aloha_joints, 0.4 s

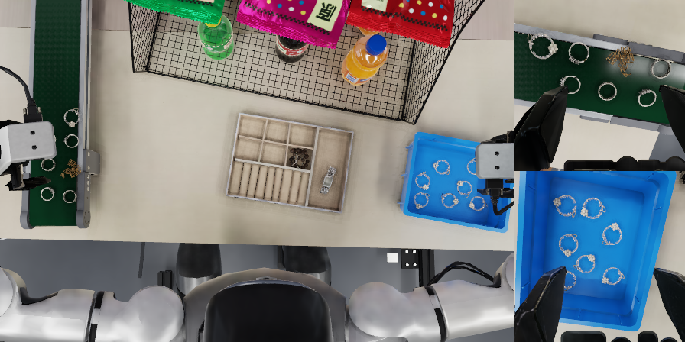R joints -61 -93 78 47 38 -41 89, 215 -362 112, 3 27 -96, 100 -3 2, 67. L joints -78 100 -81 28 -32 -10 -90, 229 345 151, 5 -25 -97, -98 -20 0, 67. Camera 142 14 866, 9 -1 -100, 0 -100 0
[-1.362, 1.743, -1.409, 0.484, -0.555, -0.177, -1.572, 0.82, -1.070, -1.623, 1.364, 0.824, 0.666, -0.707, 1.556, 0.82]

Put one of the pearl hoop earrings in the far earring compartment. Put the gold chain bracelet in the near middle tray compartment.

[-1.312, 1.862, -1.439, 0.099, -0.652, 0.278, -1.291, 0.48, -1.010, -1.674, 1.427, 0.320, 0.637, -0.005, 1.099, 0.46]
